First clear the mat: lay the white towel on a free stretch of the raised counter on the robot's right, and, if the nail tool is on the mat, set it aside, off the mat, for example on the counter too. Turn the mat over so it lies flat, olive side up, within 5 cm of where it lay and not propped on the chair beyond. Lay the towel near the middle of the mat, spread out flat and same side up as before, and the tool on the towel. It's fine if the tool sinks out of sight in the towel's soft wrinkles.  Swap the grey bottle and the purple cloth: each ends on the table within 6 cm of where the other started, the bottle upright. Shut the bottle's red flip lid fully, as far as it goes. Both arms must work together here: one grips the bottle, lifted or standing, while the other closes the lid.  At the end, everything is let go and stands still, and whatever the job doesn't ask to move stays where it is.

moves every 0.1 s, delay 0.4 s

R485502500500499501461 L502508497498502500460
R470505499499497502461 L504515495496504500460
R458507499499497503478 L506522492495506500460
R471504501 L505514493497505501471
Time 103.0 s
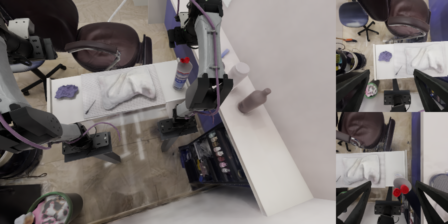C565 R527619386486589542597503525090 L399617351486587546596501528090

R472504503500501502500 L505513493498506502480
R469505504500501502500 L505513493498507503495
R460507503499500503500 L506519491496508502500
R470506503499501503500 L505514494497507502500
R472507504500502503500 L504514495497507502500
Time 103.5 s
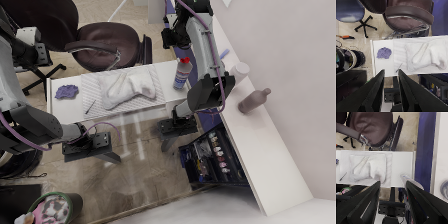C565 R515620385481590540595506531052 L400624349489590542597501525023

R469508504500502503500 L505515494497508502500
R460510503500500503500 L506519491496509502500
R470507504 L505513493497507502500
R471510504500502502500 L505513493497507502500
R469512503500502502500 L505515493497507502500
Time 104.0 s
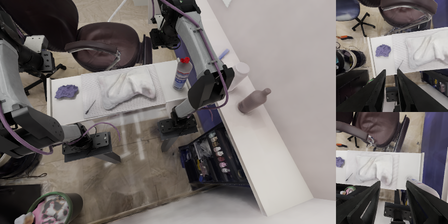C565 R502623384478590538593508535052 L402631347491592537598502518023

R462516502499501502500 L507521491496508502500
R471512503 L505515493497507502500
R473514504499503502500 L505514494497507502500
R471516503499503501500 L504515493497507502500
R463521501498503501500 L506521491495508502500
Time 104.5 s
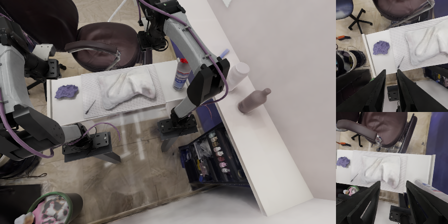C565 R487628383475590534591511539052 L404639344494594532599503510023

R471517502498502500500 L505515492496507501500
R473518503498503500500 L505514493497507502500
R473519502498503501500 L505516493497507502500
R466523501498503501500 L507521490495508501500
R473518501 L505515492496507501500
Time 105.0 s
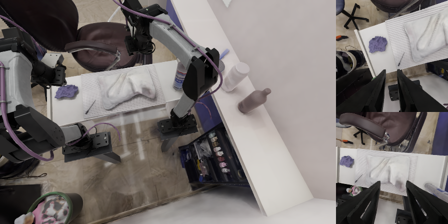C565 R475635382474592530591513540052 L406646341495596527600504503023

R473519501499503501500 L504514493496507501500
R472520502499503501500 L505517492496507501500
R466525500498502501500 L507522489494508501500
R473520500 L505516491495507501500
R472518501498502501500 L505515492496507501500
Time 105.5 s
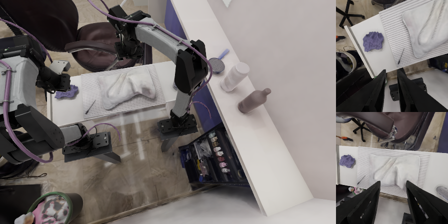C565 R465643381475593526591514538052 L407652339496597524600505496023

R469516502499502502500 L505517492496507501500
R462521501498501502500 L507524489494508501500
R470515501 L505517491495506501500
R470515501499502502500 L504516492495507501500
R467514500498502503500 L504518492495507501500
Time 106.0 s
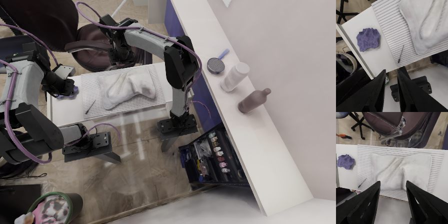C565 R456653380476595522592514537052 L409659336497598519599505488023

R459519499498501503500 L506524489493508500500
R469516499498501502500 L505519490494506500500
R470518498497501502500 L505517491494507500500
R468517498497501503500 L505518491495507501500
R462518498496501503500 L507522489493508500500
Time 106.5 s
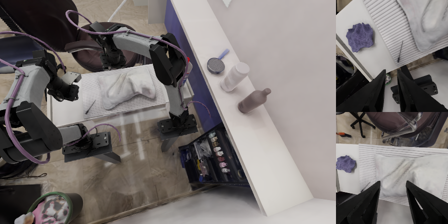C565 R444662379477595519592515537052 L411666333498599513598505481023

R469517496496500502500 L505518489494506500500
R474515496496500502500 L504515491495506500500
R479512497497501501500 L504513492496505501500
R478510498498501502500 L504513492495505500500
R480511496 L504512491494505500500
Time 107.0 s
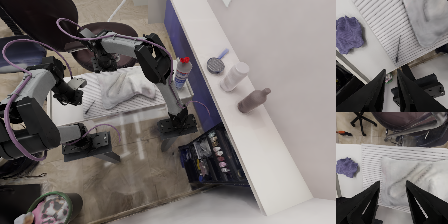C565 R433671378476596515592517536052 L412673331498600508596504474023

R484511495497500500500 L503510492495504500500
R486508497 L503508492496504500500
R487507498 L503508491496503500500
R490507496 L503508491496503500500
R491508495 L504508491495503499500
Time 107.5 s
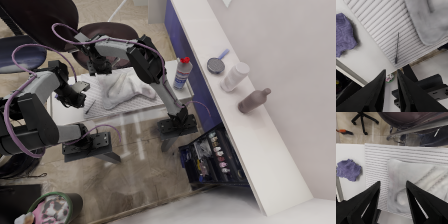C565 R427675377476596513592518535052 L413677331497600506595504470023

R490509495497500500500 L504507491495503499500
R493507496 L503506492496503499500
R495505496 L503504492496502499500
R496503497 L502503492496502499500
R497502497 L502503492496502499500
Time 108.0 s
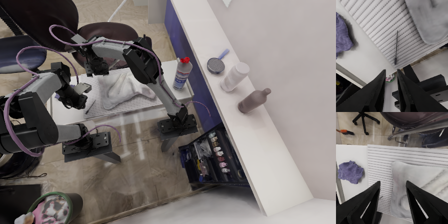C565 R423677377475596513592519535052 L413679330497600505595504468023

R497502497 L502502492496502499500
R497503497 L502502492497501499500
R498503497 L502502493497501500500
R499503497 L502501494
R500502498 L501500497
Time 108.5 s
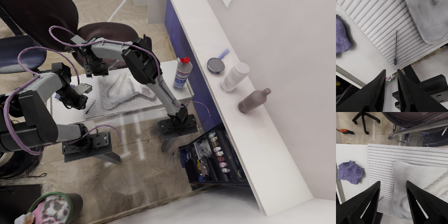C565 R423677377475596512592520535052 L414680330497600504594504467023

hold
hold
hold
hold
L503508503
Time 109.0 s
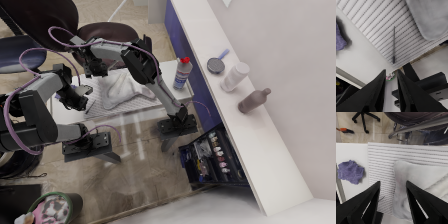C565 R422678376475596511592520535052 L414680328497600502594503466023

L505515504500499500500
L505517505
L502516508502497500500
L500513510504496501500
L500513510504497500500
L500510509503497500500
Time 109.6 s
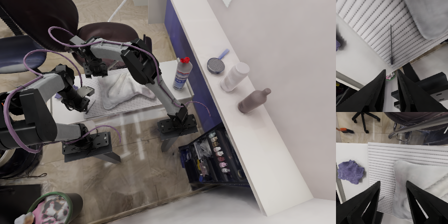C565 R422678376475596511592520535052 L416684327498600499593501464023

L499509508503497500500
L499508508503498500500
L500510506503498500500
L500510506502498500500
L500507506502498500500
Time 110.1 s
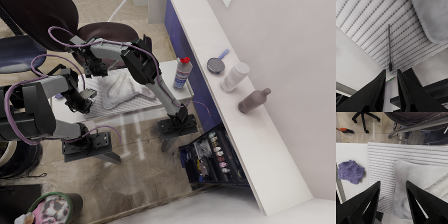C565 R422678376475596511592520535052 L416688328498600499594502465023

L500503506503498500500
L499501506503498500500
L500501504502498500500
L500500505
L500500504
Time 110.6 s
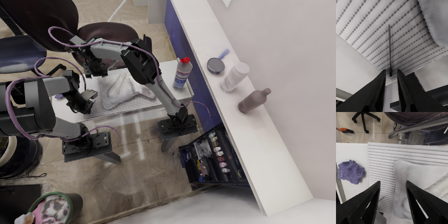C565 R422678376475596511592520535052 L416691328498600500594502465023

L500500504
L500500503
hold
hold
hold
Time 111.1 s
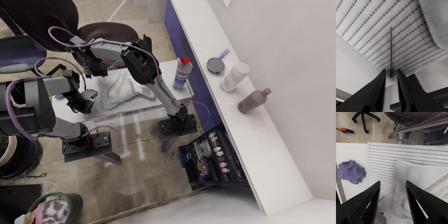C565 R422678376475596511592520535052 L416691329497600501594503466023

hold
L500500500500500500477
L500500500500500500477
L500500500500500500492
L500500500500500500495
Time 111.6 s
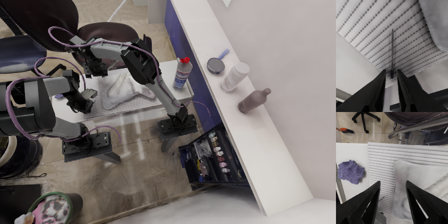C565 R422678376475596511592520535052 L416691330497600502594503467023

L500500500500500500495
L500500500500500500495
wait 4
L500485500
L499470500
L499468500
L485471496
L474479487
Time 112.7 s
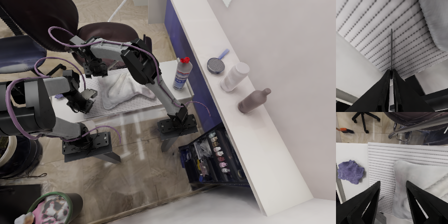C565 R422678376475596511592520535052 L416691329497600501594503467006

L469483484497501499495
L466485487499504500495
L463488488500507500495
L460491487500507500495
R498508502502501494500 L458495488500507500495
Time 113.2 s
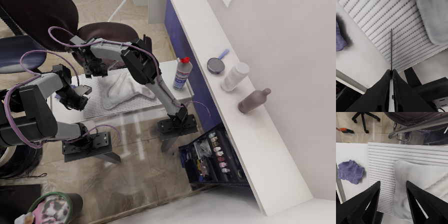C565 R422678376475596511592520535052 L409682328498600501596503472006

R496515504503502489500 L459500488500508500495
R497521504504503485500 L462501490500508500495
R504525499502503484500 L473509496501508501495
R511523497501503485500 L484514501502508502495
R513517498501503488500 L491518503502506502495
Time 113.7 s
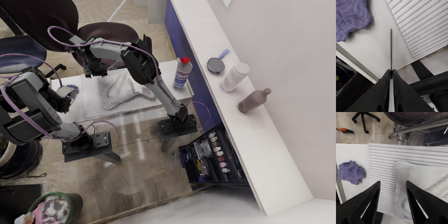C565 R420678378476596513592518535052 L394680323499600501596502473006

R511512499502502491500 L495518500501504501495
R509509499502502493500 L496516499
R506507499501501495500 L496510500
R505508498501501496500 L497508500
R505510498501501496500 L498508499
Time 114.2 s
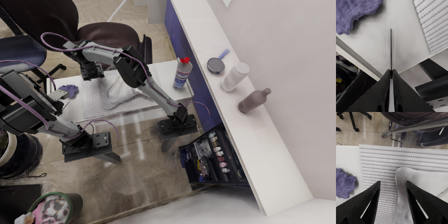C565 R419686378489598515594505533052 L388686322499600501595502468006

R505512498501501497500 L500510497
R505515498500501497500 L500511497
R505518497500500497500 L500511497
R505515497500500497500 L499508498
R505513497500500497500 L499504498
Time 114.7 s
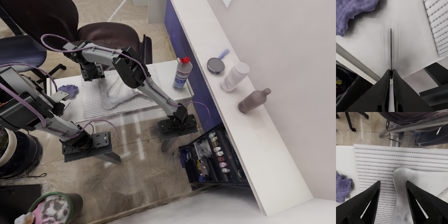C565 R419687379491598516595503532052 L387689322498600502594503467006

R506511497500500496500 L499502498
R506511497500500496500 L500501497
R506511497500500496500 L500501497
R506510497500500496500 L501501496
R506510497500500497500 L501501497
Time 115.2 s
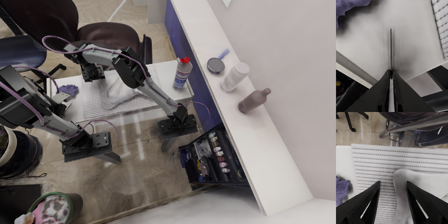C565 R419689379491598516595504532052 L387692322498600502594503467006

R506510497499501497500 L501501498
R505508498499501497500
R505506498498501498500
R505505498
R504504498
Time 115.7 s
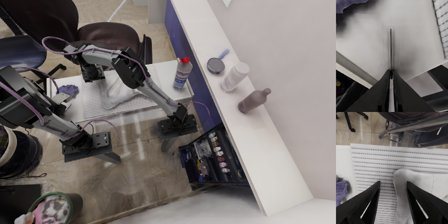C565 R419690379491598518594502533052 L387692322498600502594503466006

R504504498
R503503498
R503503498
R503503498
R503503498
R503503497
R503503497
R503503497
R503503498
R503502498
R503502498
R502502498
R502502498
R502502499
R502502499
R501501499
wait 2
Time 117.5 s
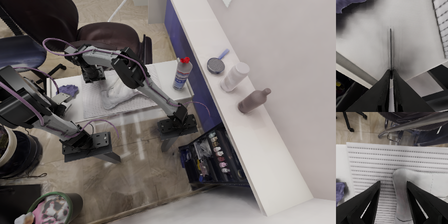C565 R420691378492598518595502532051 L387692322498600502594503466006

R501501500500500499460 L500500499500500500523
R500501500500500499460 L500500499500500500523
R495500500500499502467 L500500499500500500518
R494501500501499502487
R496501501501499501493
R496500501501499501493
R496500501501500501493
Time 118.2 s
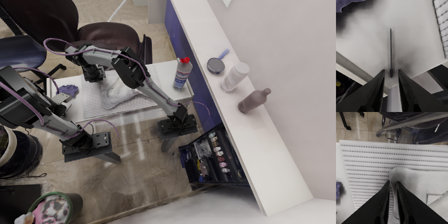C565 R421691378494599516595500531009 L387692321498600502594503466027

R497500501 L499487499
R497500501 L498475498
R497500501 L497463500
R497500501 L495455506
R497500501 L499455515503497500500
R497500501 L504459521504493498500
R497500501 L507464523504491497500
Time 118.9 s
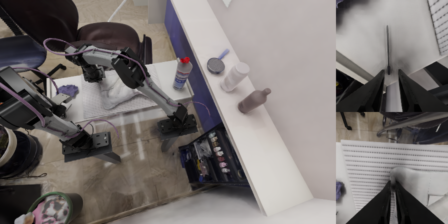C565 R421691378494599516595500531009 L387688320499600501594502467028

R497500501 L509465528505489497500
R497500501 L508464531506488498500
R496500501 L507466532506487498500
R500477497504497507493 L507463537507485498500
R504454492508494512493 L508460541508483497500
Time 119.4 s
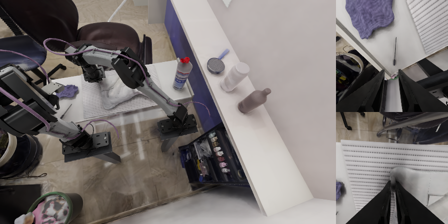C565 R421691378494599516595500531009 L386674327498600505596503473028

R506440490510493515493 L506471531506487497500
R503429492510492516493 L505483517504490498500
R481430505512494521493 L504495505500494498500
R469434513513495522493 L502497503500496499500
R468429514514495524493 L500497504
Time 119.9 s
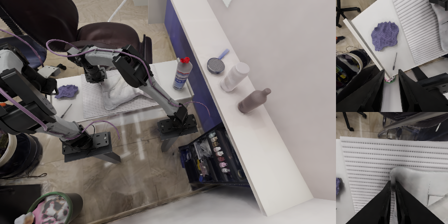C565 R429691373496599515594499533009 L388660342497599515599505486028

R470436514514495522493 L499496505
R471433513514495522493 L499496505
R469435514513496522493 L499496505
R472431513514496520493 L499497504
R472435514514496520493 L500499502
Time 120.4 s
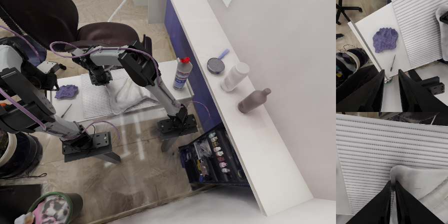C565 R433685370493599515593501536009 L389660342499599514600502492028

R475431513515496519493
R475434513515496518493
R477433513515497518493
R479433514515497517493
R481432514516497517493
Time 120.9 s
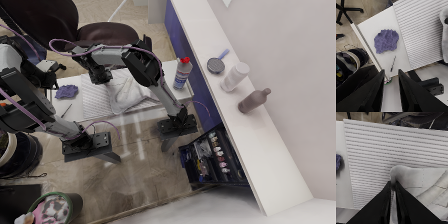C565 R433680369489598516592504538009 L389659343498599515600503492028

R482432514516497516493
R481434514516497516493
R481436514515497516493
R481437514515497516493
R481436514515498517493
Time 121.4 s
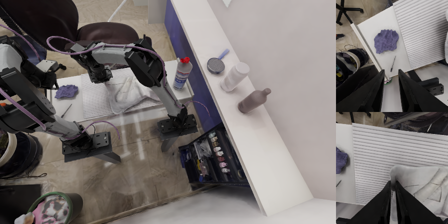C565 R434676369488598519592503540009 L389659343498599515600503492028

R481437514515498517493
R480440514514498517493
R479443515514498517493
R478445515513498517493
R478445515513498517493
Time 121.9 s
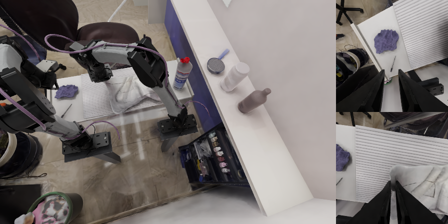C565 R435672368488597520591502541009 L389659343498599515600503492028

R478446515513498517493
R478448514513498516493
R479455512511499515493
R482467510508499512493
R488481507504500508493
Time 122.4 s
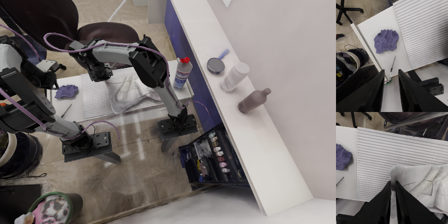C565 R435669369487597523591503542009 L389659343498599515600503492028

R494494503501500504493
R498501501
R500502500
R501502500
R501503499
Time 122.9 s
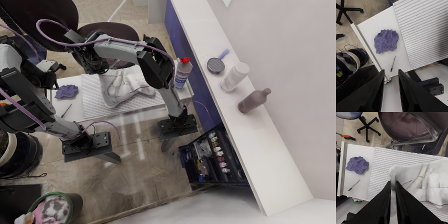C565 R429658372474591532589510544009 L389659343498599515600503492028

R501503499
R501502499
R501502499
R500502498
R500502498
R501502498
R501502499
R501502499
R501502499
R501502499
R501502499
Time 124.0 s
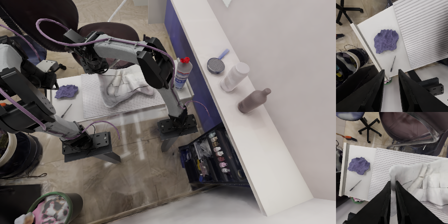C565 R429658372473591531589511544009 L389659343499599515600503492028

R509489498503500498493 L500500500500500500472
R517476496506500496493 L500499500500500500472
R525464495508499495493 L500499500500500500489
R523465496508499495493
R524463496509499495493
R525463498510499494493
R527458498511499493493
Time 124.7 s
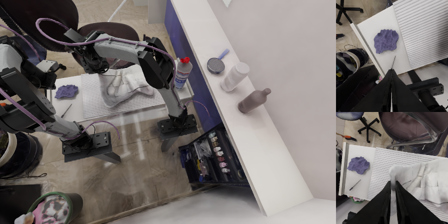C565 R431654371475591533589509544009 L389659343499599515600503492000

R522462499510499495493
R524459501511499495493
R527459502512499494493
R530456503512499493493
R525463503511499495493
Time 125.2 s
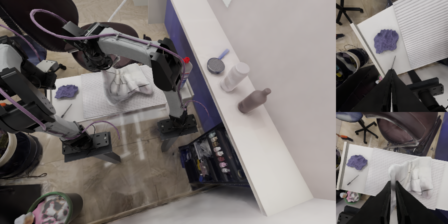C565 R438642369478589540588501547009 L389659343499599515600503492000

R526461505513499493493
R529461507515499491493
R531457509517499489493
R526465508514499491493
R528463510515499491493
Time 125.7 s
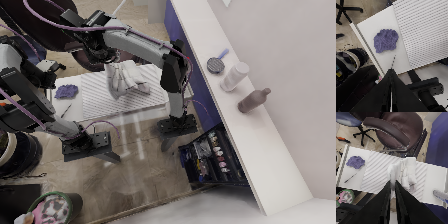C565 R446629369481586548587493548009 L389659343499599515600503492000

R530462512516499489493
R533457514518499488493
R527464512515500491493
R529463513515500490493
R531461515516500489493
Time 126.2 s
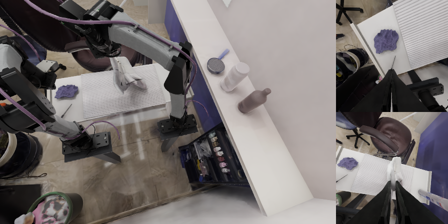C565 R453618371487580558585479549009 L389659343499599515600503492000

R534457518518500488493
R528465514515501491493
R529462517516501490493
R529459520517501489493
R530455523519501488493
